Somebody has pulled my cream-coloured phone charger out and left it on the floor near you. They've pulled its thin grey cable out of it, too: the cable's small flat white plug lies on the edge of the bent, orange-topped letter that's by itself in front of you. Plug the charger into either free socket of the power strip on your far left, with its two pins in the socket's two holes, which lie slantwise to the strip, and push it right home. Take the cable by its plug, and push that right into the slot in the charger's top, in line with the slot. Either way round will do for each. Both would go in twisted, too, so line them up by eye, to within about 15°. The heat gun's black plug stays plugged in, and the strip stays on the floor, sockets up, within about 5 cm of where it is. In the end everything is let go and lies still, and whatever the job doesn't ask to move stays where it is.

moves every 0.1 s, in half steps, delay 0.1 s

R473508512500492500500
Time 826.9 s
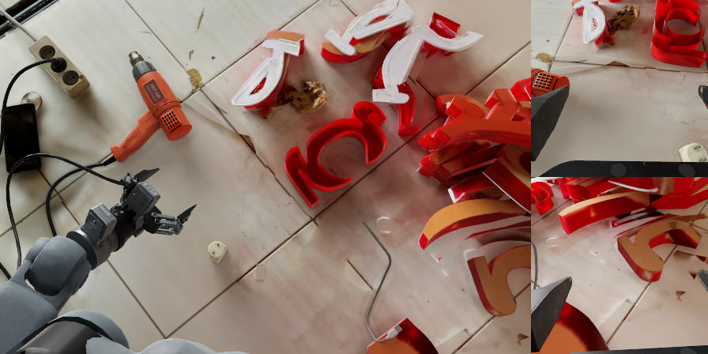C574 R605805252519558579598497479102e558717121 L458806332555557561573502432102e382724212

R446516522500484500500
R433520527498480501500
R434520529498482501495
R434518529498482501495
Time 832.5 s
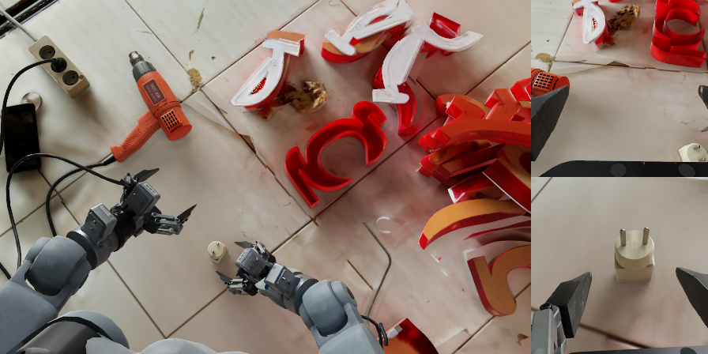C574 R477850305435565540552500586072e560764199 L458806332555557561573502432102e382724212

R496510505500500500494
R494510506500500500494e509498518
R496510505e512496518
R496512502499500498495
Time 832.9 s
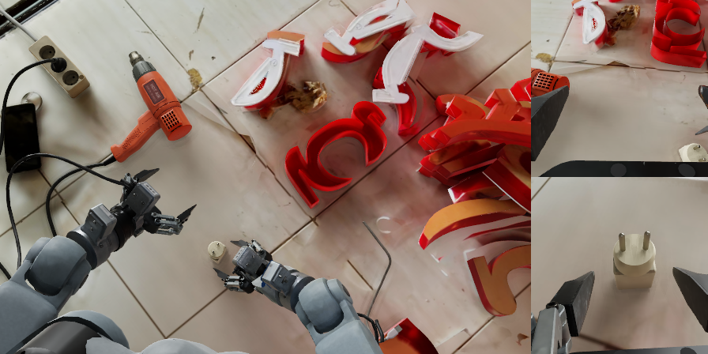C574 R475852306435564540552500586067e559764202 L458806332555557561573502432102e382724212

R496514502
R493508504
R494508506
R494510506e509496520
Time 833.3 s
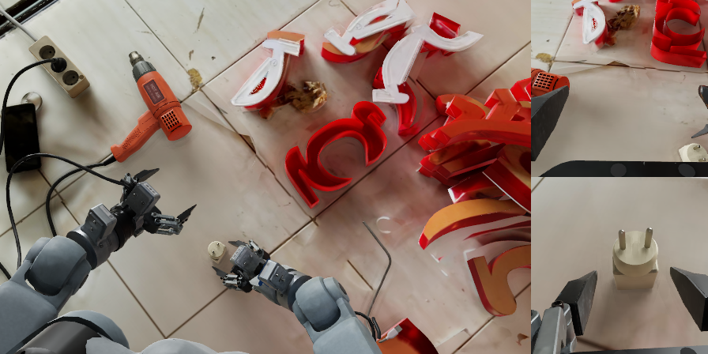C574 R474854307435565540552500585063e559764204 L458806332555557561573502432102e382724212

R496510505e511496521
R497512504502498499494
R497514504500500500494
R493510504
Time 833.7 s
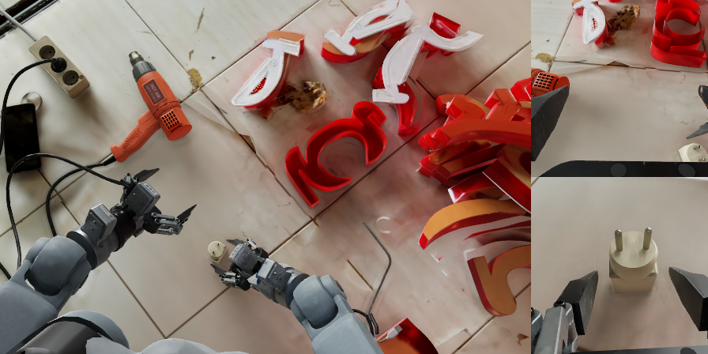C574 R473856308435565540552500586058e560764207 L458806332555557561573502432102e382724212

R494510506
R494510506e503496519
R495510503e508496519
R498506501
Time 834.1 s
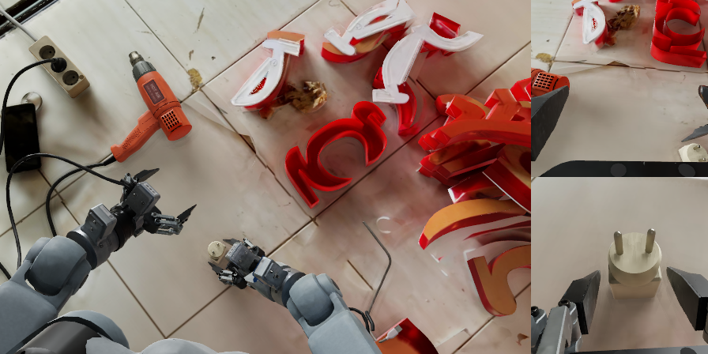C574 R472857309435564540552500585058e559764210 L458806332555557561573502432102e382724212

hold
hold
hold
R501500502500500500460
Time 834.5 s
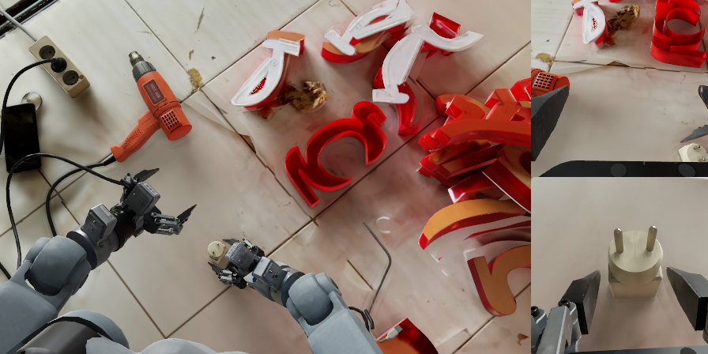C574 R472858309435565540552500585058e559763211 L458806332555557561573502432102e382724212

R500500500500500500460
R500500500500500500460
R500500500500500500462
R500500500500500500462
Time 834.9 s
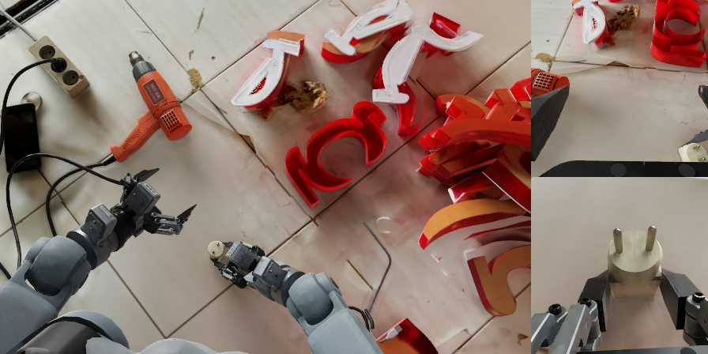C574 R472858309435565540552500585039e560763210 L458806332555557561573502432102e382724212

R500500500500500500462
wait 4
R505470502498502501490
R511442503498506501490
R512424509500506504490
R518426513497510506490
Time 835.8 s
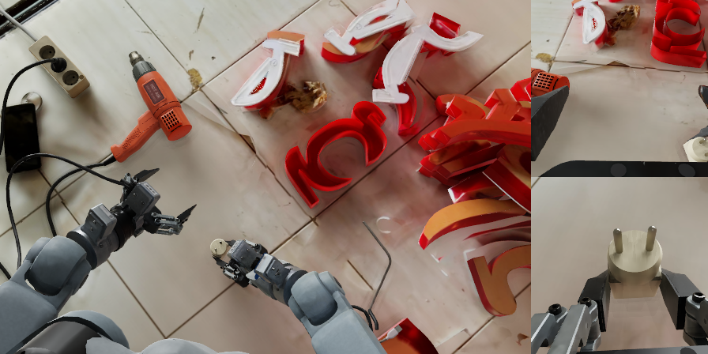C574 R474850309436565540554502584039e563763207 L458806332555557561573502432102e382724212

R532430517495514507490
R527446513497512506490
R535456515495516507490e525492484
R548458517491522509490e526492481
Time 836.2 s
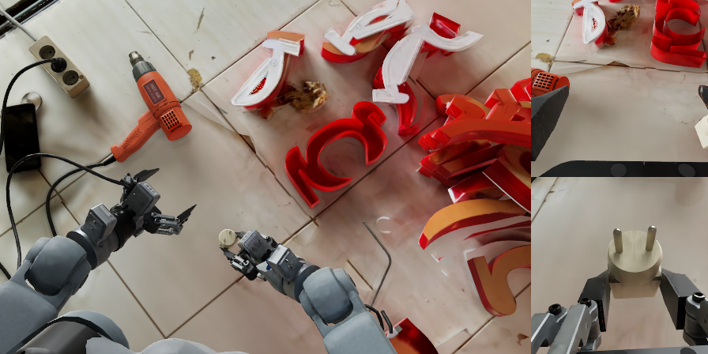C574 R479839312437564544563509577039e567762203 L458806332555557561573502432102e382724212

R546468518494516506490
R545468521493518508490
R554470521490522510490
R554476521492520506490
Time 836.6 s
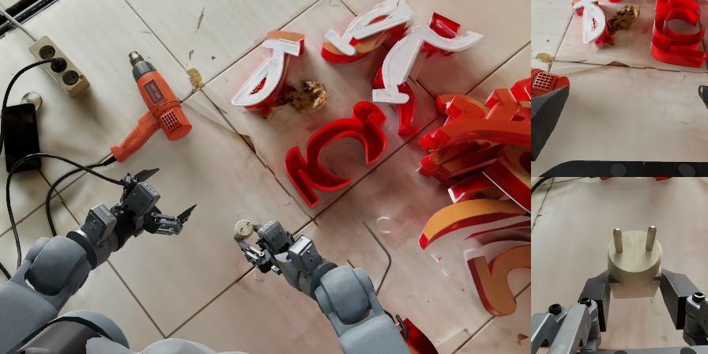C574 R490833316440563549572518567039e570761199 L458806332555557561573502432102e382724212

R554474521490520507490
R556470520490524510490
R554474521492522506490
R547476516492518506490e519492492 L528508494496504505493
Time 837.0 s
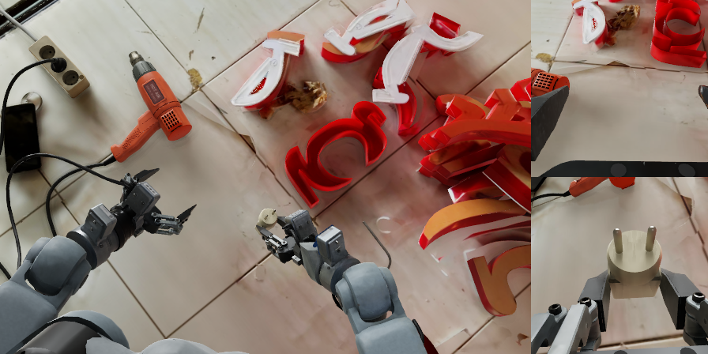C574 R501827321444564553581527552039e572761196 L458807332555558560573502432101e382725214

R548476517491520509490e523492497 L556518486491510512493
R557476522492520506490 L576514484491514512495
R534482513496512505490 L551504493497508506500
R534482513496512505490 L550506491495508507492
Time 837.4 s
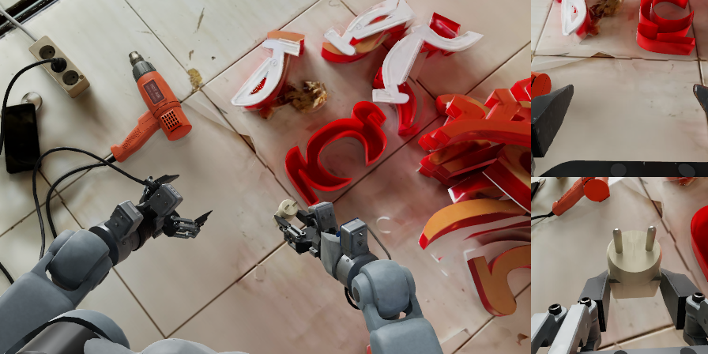C574 R509823324448564556585533542039e574760195 L468809329554564554569503427096e382729219

R543480513490518507490e514494497 L558518485491510512492
R554472521490522507490e521492500 L577512486491512512494
R537482514496512502490 L550506491494508506500
R534480513496512505490 L551504493496508505492
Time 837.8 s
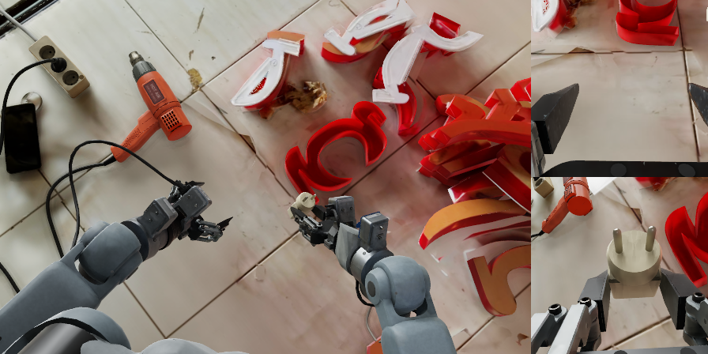C574 R517820327451565558587539529039e576759195 L479813326552572546564503423088e384735227

R545478517492518506490 L557518488491510512492
R553472523493522508490e532484508 L575516487491512512494e516538576
R533480514496512505490e541480510 L550504496497508506500e504518559
R537484514495510503490 L547510491495510507492
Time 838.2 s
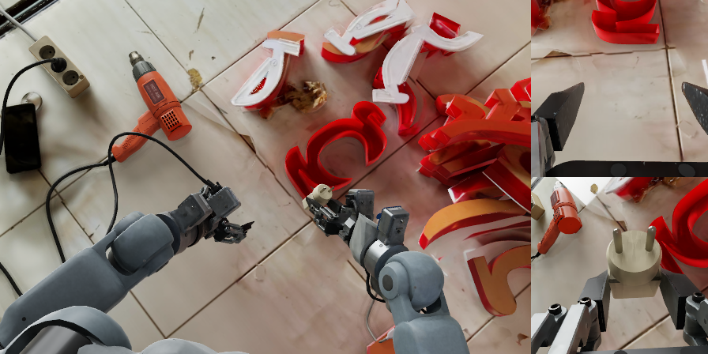C574 R526816330456566561588545516039e579758196 L490816324549578539558503419080e385738242

R536478517492516506490 L557520483491510512492
R552474524492522506490 L569518485491514514495e490456721
R534480516497512504490e535480511 L540514490497512511500e503466646
R533482514496512505490e529482512 L541512492496510509492
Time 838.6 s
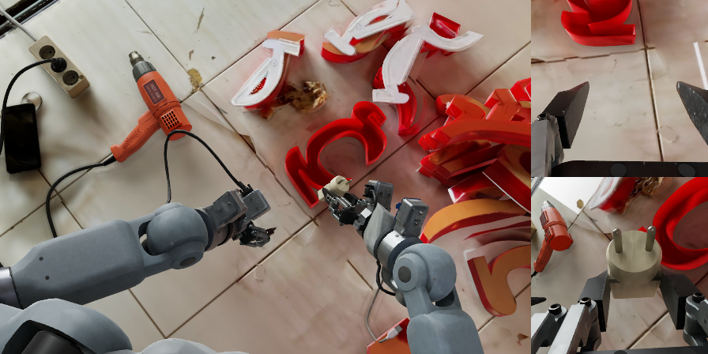C574 R533812334459567562586550503039e583755198 L500819322545584531553503415073e385735270

R539480518491516505490 L557520479491510512492
R547472525492520506490 L568516486495512512494
R528478519496512505490e521486514 L538510495499508507500
R527480517496512505490e527482517 L538512486498506505494e543498554
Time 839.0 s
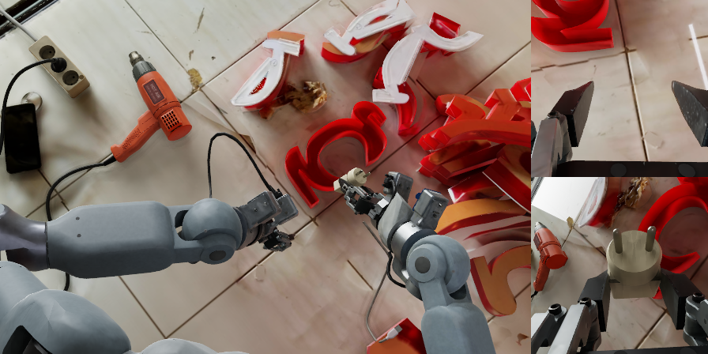C574 R540808337463569563584554490039e585754200 L511822318541588524548501412065e394734290

R538480520492518506490 L548518472495504507494e556506558
R545476525492520506490 L565514469496506505500
R545474528490520507490e515488524 L558514464499504503495
R545474528491522509490e526480527 L552516458
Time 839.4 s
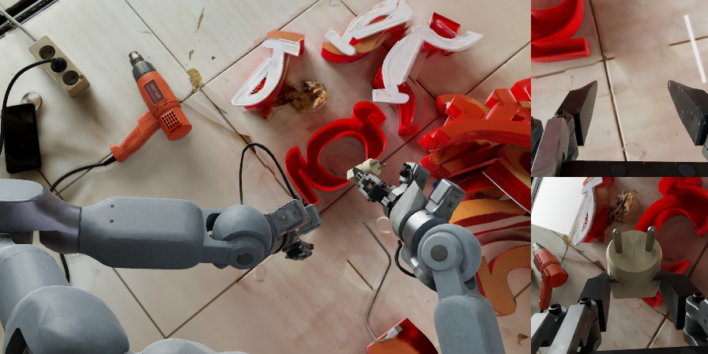C574 R547805341467571562578558475039e588752204 L522826312538590521546501411058e405736298

R552474529492522506490 L552516449498500501500e554526512
R530488513495512503490 L530510470e536502524
R528484519496512505490e524478519 L530508475502498499500
R535480522492518506490e532472526 L539512463
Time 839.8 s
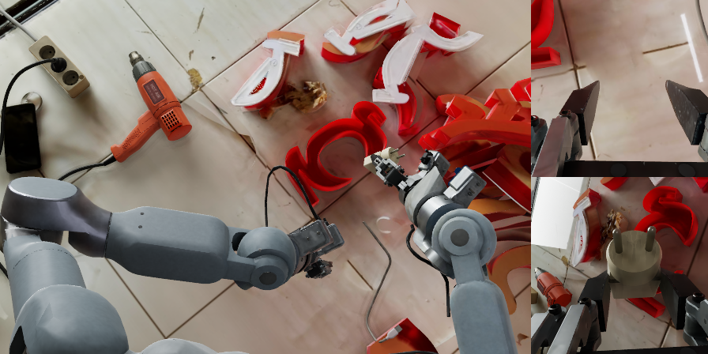C574 R553801345470573562571560463039e591749209 L529828305538590522547501412056e414741299

R553476526491520505490 L553514438500498496500e552526499
R531486515495512503490 L528512462e536502517
R530484518496512505490e522478520 L527510470502500499493
R535480522493518508490e526472527 L540510465502496499493
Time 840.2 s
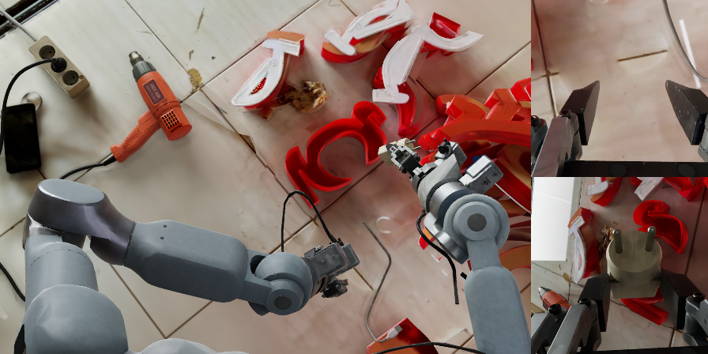C574 R559798349474575561564561452039e594746213 L537830296539589523549501413054e422745299

R553476526491520505490 L552514440499498498495
R531486515495512503490 L527514461e541506510
R511492508 L527514465502498499500e543502513
Re515486503 L539512468505496497500
